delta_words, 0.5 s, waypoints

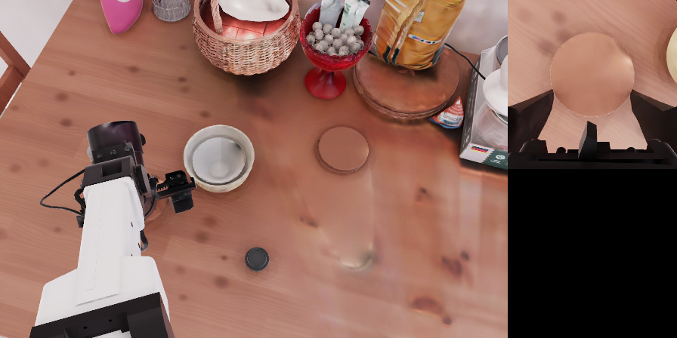R -171 715 294, -8 95 29, 95 -1 31, 81. Camera 766, 0 89 45, 100 0 0

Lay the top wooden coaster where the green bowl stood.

R left 7 down 22 away 3 tipaway 1 tipleft 1 close 21
